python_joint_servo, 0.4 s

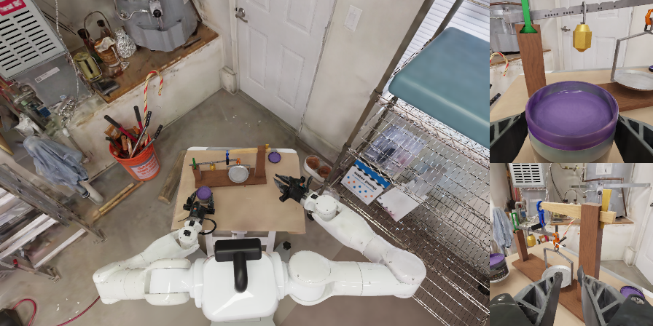R joints -29 4 4 -126 74 -4 7, 432 -169 237, 70 65 -30, 68 -74 0, 15. L joints 85 -30 -34 -116 -46 -11 41, 427 162 70, 94 -19 -27, -20 -98 0, 73. Camera -99 3 1283, 50 -3 -86, -3 -100 2
right.servo_j([-0.498, 0.065, 0.076, -2.196, 1.284, -0.071, 0.123])
right.gripper.move(0.015)
left.servo_j([1.477, -0.528, -0.587, -2.033, -0.812, -0.184, 0.712])
left.gripper.move(0.073)

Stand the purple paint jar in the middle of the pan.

left.servo_j([1.422, -0.786, -0.539, -2.018, -0.708, -0.015, 0.912])
left.gripper.move(0.033)
